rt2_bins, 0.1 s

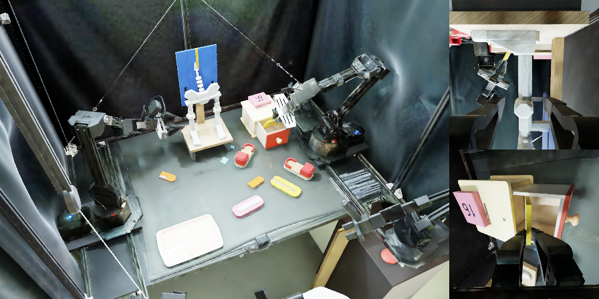R 139 -287 136, 50 2 -87, -87 3 -50, 7. L 240 113 172, -3 -98 -21, 100 -3 0, 44. Camera -826 349 1153, 63 -26 -73, -38 -92 0

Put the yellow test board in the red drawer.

0 130 128 123 128 128 128 255 128 128 128 128 128 128 75
